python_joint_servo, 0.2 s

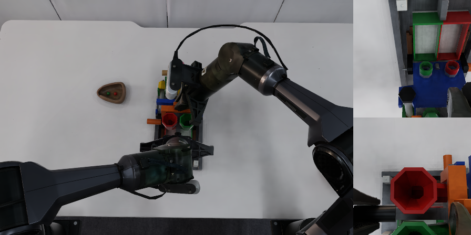R joints 32 106 -82 28 58 -66, 308 -11 200, -5 50 -86, 99 -6 -9, 9. L joints -70 102 -68 31 54 96, 212 -4 168, 43 -3 -90, 6 100 0, 17. Camera -1 1 858, 38 0 -92, -1 -100 0
right.servo_j([0.559, 1.857, -1.438, 0.488, 1.006, -1.159])
right.gripper.move(0.009)
left.servo_j([-1.220, 1.784, -1.184, 0.544, 0.934, 1.680])
left.gripper.move(0.017)

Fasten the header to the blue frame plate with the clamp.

right.servo_j([0.558, 1.861, -1.417, 0.503, 0.985, -1.173])
right.gripper.move(0.000)
left.gripper.move(0.000)
